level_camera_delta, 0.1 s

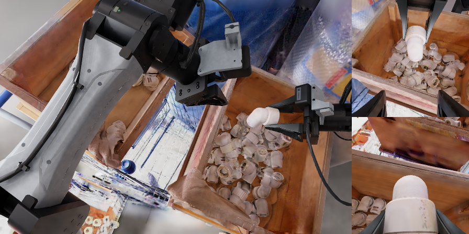R 220 502 228, -88 43 19, 16 -10 98, 42. L 89 405 244, 72 70 -1, -5 4 -100, 49. Camera 704, 1 91 42, 100 -1 0

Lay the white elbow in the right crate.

R517541493492505481489 L483500509500494500501
